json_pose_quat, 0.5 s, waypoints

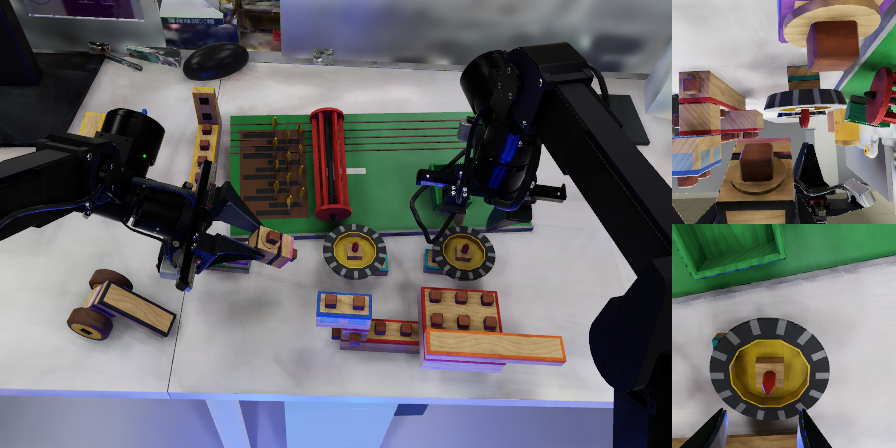R 430 -170 101, 3 0 -100, -6 -100 -1, 34. L 372 99 103, 4 -87 -49, 100 2 4, 31. Camera -10 8 700, 57 0 -82, 7 -100 5
{"right": {"position": [0.430, -0.170, 0.101], "rotation": [0.002, -0.999, 0.029, -0.015], "gripper": 0.034}, "left": {"position": [0.372, 0.099, 0.103], "rotation": [0.373, 0.611, 0.611, -0.338], "gripper": 0.031}}

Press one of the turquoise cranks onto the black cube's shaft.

{"right": {"position": [0.424, -0.170, 0.098], "rotation": [0.001, -1.000, 0.027, 0.000]}, "left": {"position": [0.373, 0.099, 0.103], "gripper": 0.000}}
